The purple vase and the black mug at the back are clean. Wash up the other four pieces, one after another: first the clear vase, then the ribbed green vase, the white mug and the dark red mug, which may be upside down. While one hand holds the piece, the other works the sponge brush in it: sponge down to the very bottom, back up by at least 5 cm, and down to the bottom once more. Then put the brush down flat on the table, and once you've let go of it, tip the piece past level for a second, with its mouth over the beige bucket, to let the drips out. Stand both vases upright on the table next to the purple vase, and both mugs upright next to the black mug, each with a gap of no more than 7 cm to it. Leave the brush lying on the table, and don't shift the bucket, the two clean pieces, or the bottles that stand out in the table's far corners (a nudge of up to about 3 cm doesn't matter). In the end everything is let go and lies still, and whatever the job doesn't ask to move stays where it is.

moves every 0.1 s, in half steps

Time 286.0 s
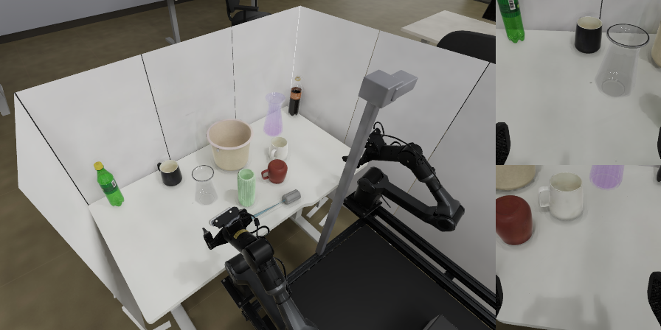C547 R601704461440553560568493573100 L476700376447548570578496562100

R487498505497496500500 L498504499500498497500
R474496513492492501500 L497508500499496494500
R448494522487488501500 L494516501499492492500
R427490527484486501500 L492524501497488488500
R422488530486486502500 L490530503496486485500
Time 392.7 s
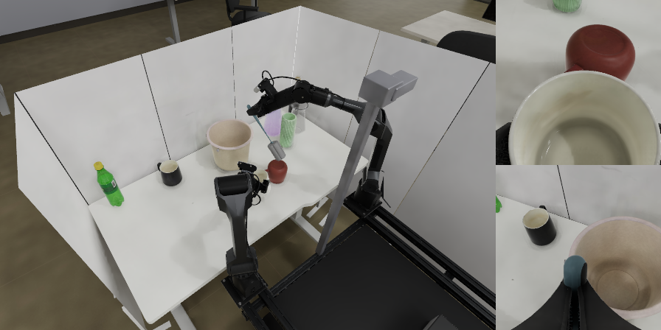C547 R499670479421556524536511593001 L510738453544554572589488455087

R486482448512488521499 L495488511
R483494438514484522499 L496488509
R483500444513486516499 L496486509
R489502450515486523499 L493486510
R495504455517488527499 L493488510
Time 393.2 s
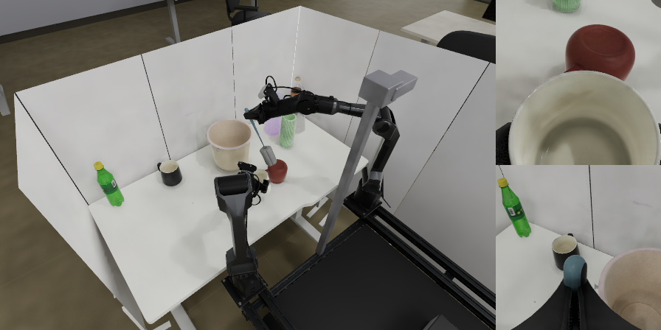C547 R497667469411541520526510596001 L510739453544554572589488455087

R498506469515490520499 L493486510
R499508470515488523499 L495486511
R504510471517486524499 L496486509
R503512472515488520499 L496486509
R503512475513488516499 L493488510
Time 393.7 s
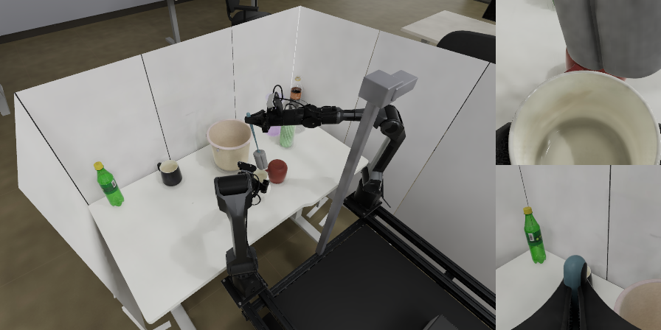C547 R497667462403519515516505599001 L510739453544554572589488455087

R503512478511490513499 L493488510
R503514478511490513499 L493486510
R502514480512490511499 L496486509
R502514484508492506499 L496488509
R503514485508492506499 L493488510
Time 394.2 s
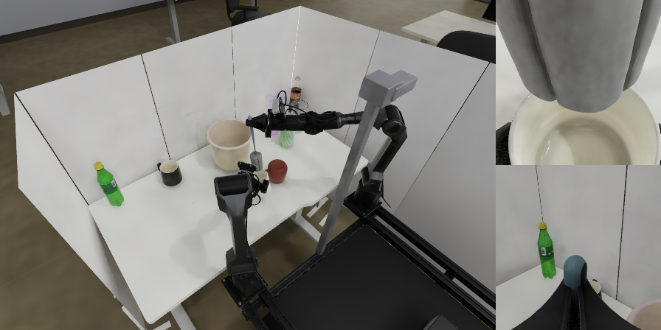C547 R498667459401509510510503599001 L510738453544554572589488455087

R504514483508492506499 L493488510
R502516487507494505499 L493488510
R500514493 L496486509
R498514499 L496488509
R498516499505500493499 L493488510
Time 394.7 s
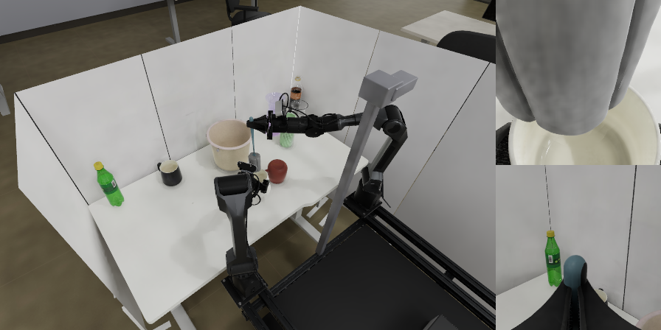C547 R499667457400503506506502600001 L510738453544554572589488455087

R498518499503500492499 L493486510
R497518500503500492499 L493486510
R499518502503500492499 L496488509
R499518502503500492499 L495488511
R497518500505500493499 L493486510
R497520500505500493499 L493486510
R497520500503500492499 L495486511
R497520500503500492499 L496488509
R497520500503500492499 L493486510
R496530495507500490499 L493488510
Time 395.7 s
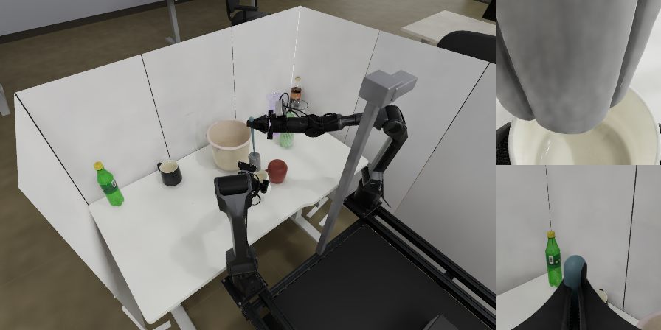C547 R499667457400502506506501600001 L510739453544554572589488455087

R498540489510500485499 L493486510
R502568487512500484499 L493486510
R504594483510500483499 L493486510
R504584488506500485499 L496488509
R503584490504498491499 L496486509
